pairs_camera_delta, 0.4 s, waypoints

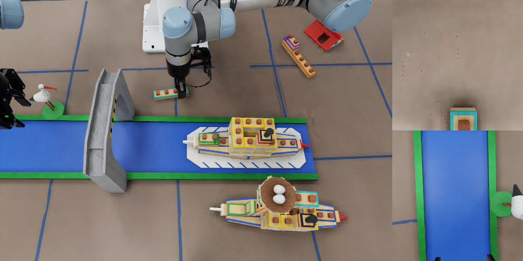R -436 -41 632, -4 42 91, 0 -91 42, 57. L -60 -147 914, -4 42 91, 17 90 -41, 58. Camera 791, 5 -42 -91

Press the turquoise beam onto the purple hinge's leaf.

R: position x=+0 y=+0 z=+0 grip=+1 | L: position x=+0 y=+4 z=+11 rotation rx=+0.1 ry=+0.0 rz=+0.1 grip=+1
